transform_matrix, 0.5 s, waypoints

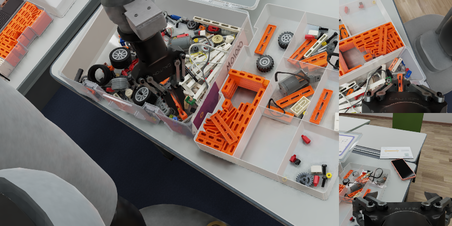R 301 -333 183, 79 19 -58, 26 -97 3, 101. L 275 39 28, -25 -20 -95, -89 44 14, 10. Camera 67 -355 715, 24 50 -84, 50 -80 -33
right matrix: 0.557 0.259 0.789 0.301 0.175 -0.965 0.194 -0.333 0.812 0.030 -0.583 0.183; gripper: 0.101
left matrix: -0.388 -0.886 -0.253 0.275 -0.875 0.441 -0.200 0.039 0.289 0.144 -0.947 0.028; gripper: 0.010

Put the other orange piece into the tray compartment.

left matrix: -0.416 -0.879 -0.234 0.274 -0.867 0.461 -0.190 0.020 0.275 0.124 -0.953 0.065; gripper: 0.000
